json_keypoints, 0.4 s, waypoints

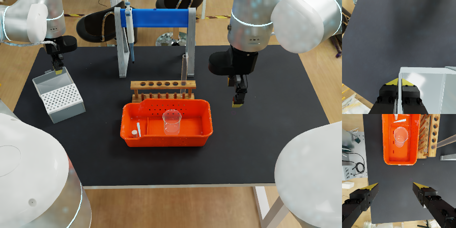R 651 -173 217, 0 -1 -100, 100 -1 0, 83. L 947 456 55, 0 14 -99, -87 -48 -7, 5. Camera 53 32 854, 64 -2 -77, -3 -100 0
{"right": {"points": [650.5, -171.8, 336.6, 599.0, -172.0, 216.5, 702.1, -173.1, 216.6]}, "left": {"points": [947.8, 439.3, 173.5, 936.6, 450.4, 53.9, 958.0, 462.3, 55.5]}}

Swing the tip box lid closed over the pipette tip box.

{"right": {"points": [650.4, -172.0, 336.4, 598.4, -172.2, 216.3, 702.6, -173.4, 216.4]}, "left": {"points": [909.2, 419.8, 202.4, 928.8, 446.7, 86.5, 946.5, 456.4, 93.8]}}
